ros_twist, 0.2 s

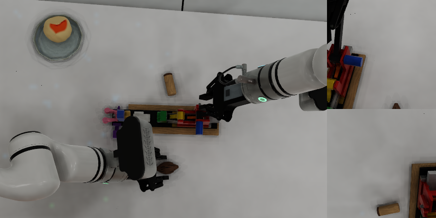R 346 -53 105, -1 49 -87, -100 -1 0, 14. L 221 28 35, 8 -50 -87, -99 -15 0, 34. Camera 159 19 910, 21 1 -98, 5 -100 0

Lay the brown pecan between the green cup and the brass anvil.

right_twist: {linear: {x: 0.000, y: 0.000, z: 0.000}, angular: {x: 0.00, y: 0.00, z: 0.00}}
right_gripper: {position: 0.014}
left_twist: {linear: {x: 0.001, y: -0.012, z: -0.028}, angular: {x: 0.00, y: 0.00, z: 0.00}}
left_gripper: {position: 0.034}
